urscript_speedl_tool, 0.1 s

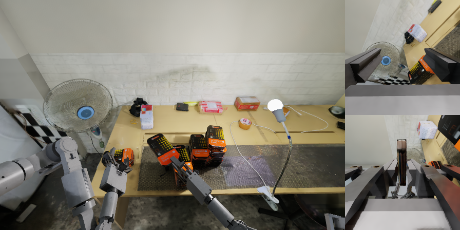R 7 621 387, -63 0 78, 0 100 0, 15. L -258 629 434, -16 23 96, 60 80 -9, 74. Base. Camera 919, 0 65 76, 100 0 0

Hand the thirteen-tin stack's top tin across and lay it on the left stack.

speedl(in_tool([0.000, 0.000, 0.000, 0.00, 0.00, 0.00]), a=5) # right
rq_move(255) # right
speedl(in_tool([0.034, 0.042, -0.015, -0.07, 0.59, 0.13]), a=5) # left
rq_move(0) # left
set_base([0.000, 0.000, 0.00])
